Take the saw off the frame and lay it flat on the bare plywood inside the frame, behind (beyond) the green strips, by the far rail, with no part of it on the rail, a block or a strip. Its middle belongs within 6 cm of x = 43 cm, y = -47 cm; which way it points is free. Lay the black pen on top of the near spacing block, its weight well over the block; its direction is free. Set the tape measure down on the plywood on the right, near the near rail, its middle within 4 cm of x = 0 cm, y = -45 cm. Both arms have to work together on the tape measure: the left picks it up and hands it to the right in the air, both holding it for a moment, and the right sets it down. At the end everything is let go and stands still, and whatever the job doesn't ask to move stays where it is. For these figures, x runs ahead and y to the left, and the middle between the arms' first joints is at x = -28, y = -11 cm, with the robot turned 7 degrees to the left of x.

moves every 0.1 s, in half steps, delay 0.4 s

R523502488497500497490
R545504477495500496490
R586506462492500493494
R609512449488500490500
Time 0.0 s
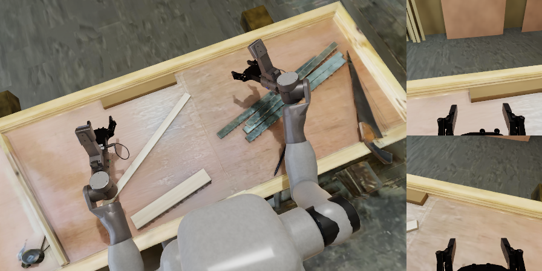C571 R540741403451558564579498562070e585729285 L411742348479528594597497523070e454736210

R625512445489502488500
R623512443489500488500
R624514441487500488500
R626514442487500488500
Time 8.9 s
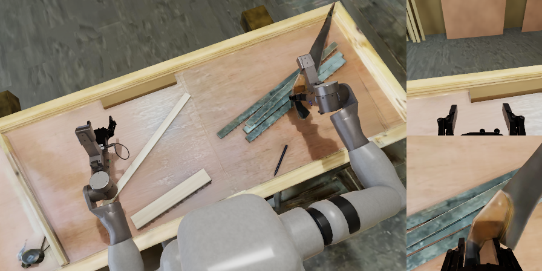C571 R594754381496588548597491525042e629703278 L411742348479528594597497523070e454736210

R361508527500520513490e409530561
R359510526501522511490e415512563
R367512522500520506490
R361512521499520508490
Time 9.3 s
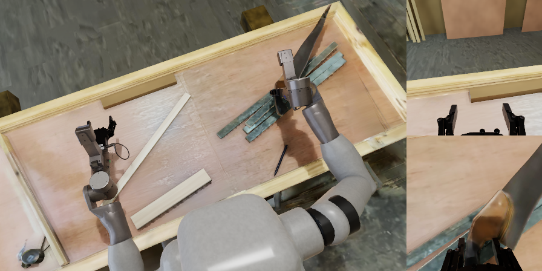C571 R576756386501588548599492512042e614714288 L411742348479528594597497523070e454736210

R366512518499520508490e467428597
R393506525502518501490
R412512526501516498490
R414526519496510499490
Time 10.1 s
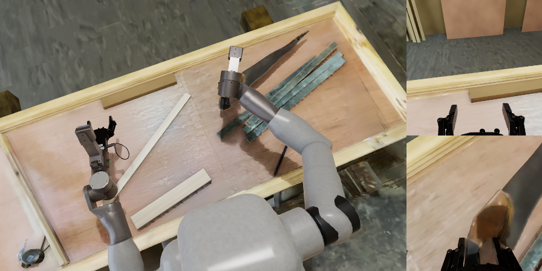C571 R529765393507589544598503479042e585708313 L411742348479528594597497523070e454736210

R487522506496498494490
R490512505
R492502504
R495498503e496490507
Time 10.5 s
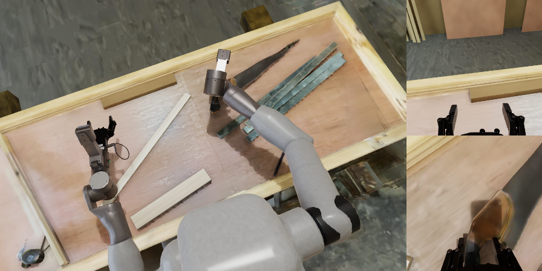C571 R522775395510592538597498477042e572707315 L411742348479528594597497523070e454736210

R495496503e498490508
R496494505
R499494504
R497496503
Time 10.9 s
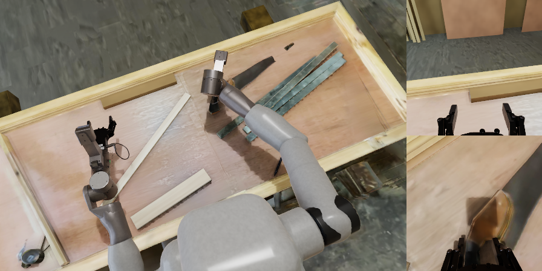C571 R521778395512593536597496477042e568706316 L411742348479528594597497523070e454736210

R496496501
R497498501
hold
hold
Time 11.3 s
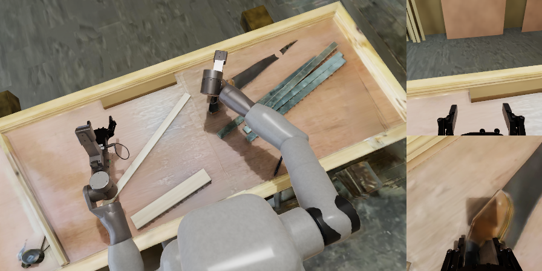C571 R520777395512592536597496478042e568705316 L411742348479528594597497523070e454736210

R500500500498500499518
R500500500498500499518
R500500500500502500516
R501504496
R501506496
R501504498
hold
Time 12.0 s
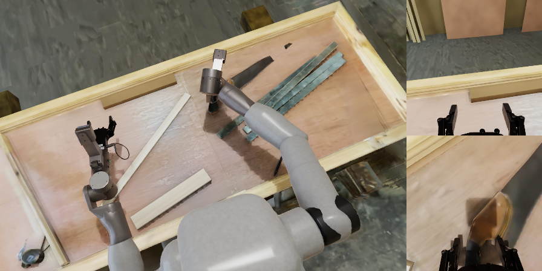C571 R520776396512592537597496478058e568705317 L411742348479528594597497523070e454736210

R502462492513494504500
R503424484527488509500
R506446489519490506500
R504486495504496501500
hold
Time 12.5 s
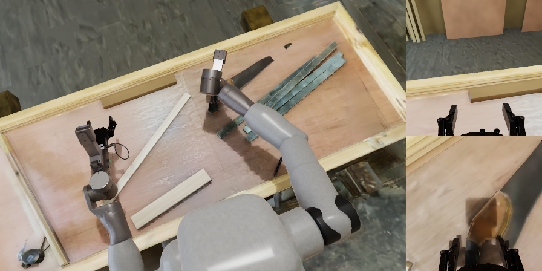C571 R520775395512592538597497478059e569705316 L411742348479528594597497523070e454736210

hold
hold
hold
hold
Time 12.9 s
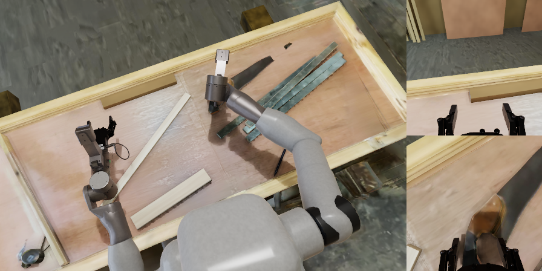C571 R520768394507588547599502483059e579707315 L411742348479528594597497523070e454736210

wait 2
R518496483504498501472
R538492466506494500472
R573490437507490498482
R591486418509486499500
R603484407511486497500
R605486401511486497500
